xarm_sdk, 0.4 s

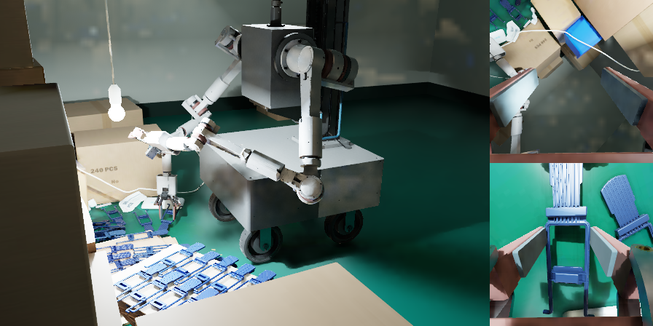R 445 -247 43, 7 12 -99, 86 -51 0, 53. L 594 86 508, 33 -92 -20, 74 13 66, 74. Base. Head -4 58. Camera 846 1594 975, -36 -87 -34, -92 39 0
right.set_servo_cartesian([444.7, -246.5, 43.4, -179.8, -8.3, 59.0])
right.set_gripper_position(571)
left.set_servo_cartesian([594.3, 86.5, 507.5, 106.8, 46.5, 32.4])
left.set_gripper_position(810)
base.move(0.0, 0.0, 0.0)
head.move(-4.5, 57.6)

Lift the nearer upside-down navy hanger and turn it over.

right.set_servo_cartesian([446.7, -244.8, 68.3, -179.9, -8.7, 59.0])
right.set_gripper_position(470)
left.set_servo_cartesian([594.2, 86.4, 507.5, 106.8, 46.6, 32.3])
left.set_gripper_position(819)
base.move(-0.1, 0.0, 0.0)
head.move(-4.4, 57.6)
